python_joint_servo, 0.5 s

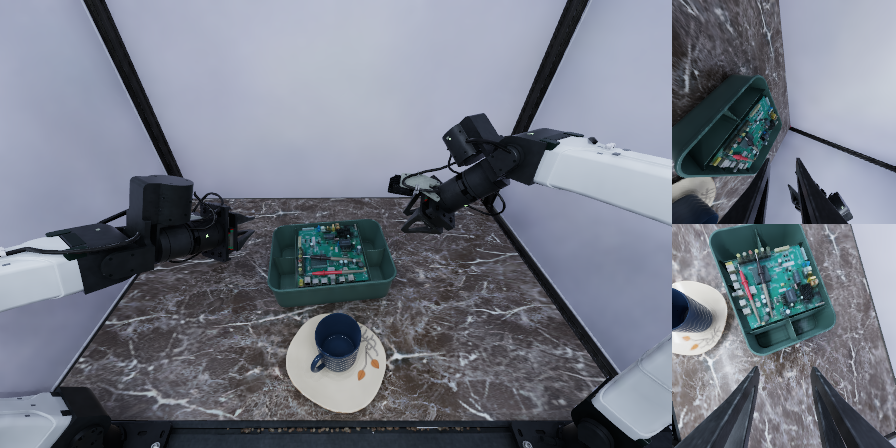R joints 29 95 89 -51 -23 -44, 342 -149 223, 27 58 -77, 96 -26 14, 50. L joints -36 69 49 -7 -4 -100, 329 189 224, 77 -44 -46, 47 -10 88, 26. Camera -86 2 578, 76 1 -65, 0 -100 -1
right.servo_j([0.514, 1.657, 1.548, -0.886, -0.398, -0.765])
right.gripper.move(0.050)
left.servo_j([-0.629, 1.204, 0.849, -0.124, -0.071, -1.744])
left.gripper.move(0.026)

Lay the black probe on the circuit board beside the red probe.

right.servo_j([0.512, 1.650, 1.540, -0.886, -0.398, -0.765])
left.gripper.move(0.027)
